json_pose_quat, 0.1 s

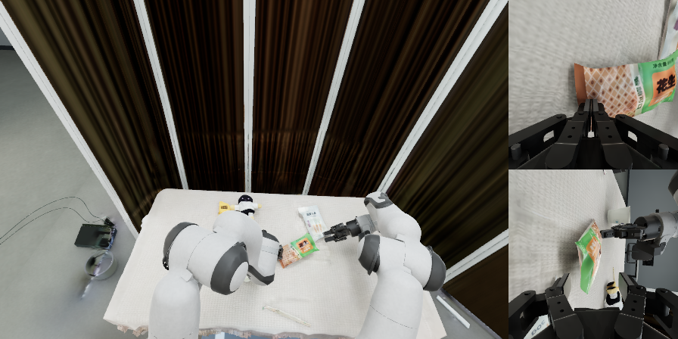R 565 -281 91, -21 91 -37, -7 36 93, 56. L 473 -53 38, 22 -57 -79, 29 -74 61, 1. Camera -45 60 1150, 70 3 -72, 6 -100 3
{"right": {"position": [0.565, -0.281, 0.091], "rotation": [0.066, 0.088, -0.823, -0.557], "gripper": 0.056}, "left": {"position": [0.473, -0.053, 0.038], "rotation": [0.316, 0.931, 0.174, 0.058], "gripper": 0.001}}

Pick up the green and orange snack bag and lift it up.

{"right": {"position": [0.566, -0.280, 0.090]}, "left": {"position": [0.478, -0.056, 0.030], "rotation": [0.318, 0.930, 0.174, 0.057], "gripper": 0.000}}
